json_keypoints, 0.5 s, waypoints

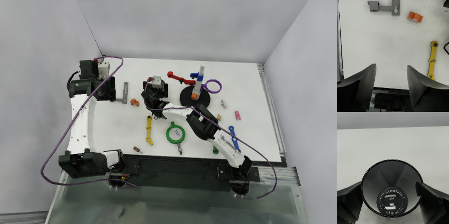R 464 140 86, 99 -8 -12, -8 -100 1, 82. L 267 348 251, 57 6 -82, 10 -100 0, 50. Camera -159 42 930, 47 3 -88, 6 -100 0
{"right": {"points": [345.1, 149.3, 101.1, 467.7, 190.9, 85.8, 459.9, 89.2, 86.6]}, "left": {"points": [199.2, 340.8, 349.1, 270.9, 312.8, 250.7, 264.0, 382.4, 250.7]}}

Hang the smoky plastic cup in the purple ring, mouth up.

{"right": {"points": [284.4, 147.0, 127.3, 406.9, 187.3, 111.8, 399.3, 88.5, 112.7]}, "left": {"points": [199.1, 340.6, 349.3, 270.7, 312.7, 250.8, 263.8, 382.3, 250.8]}}
